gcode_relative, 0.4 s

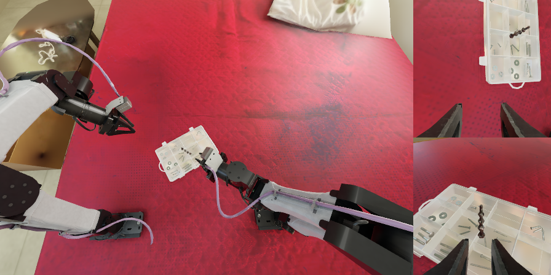R 217 -13 97, 55 76 -35, 81 -58 1, 20. L 331 237 153, -10 -60 -79, -81 -42 42, 33. Camera 108 -32 633, 34 -2 -94, -5 -100 0

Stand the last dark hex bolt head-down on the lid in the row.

T1 G91 G1 X-0.6 Y0.3 Z-0.2 A0.0 B0.0 C0.0 S19.8
T2 G91 G1 X0.0 Y0.0 Z0.0 A0.0 B0.0 C0.0 S32.1
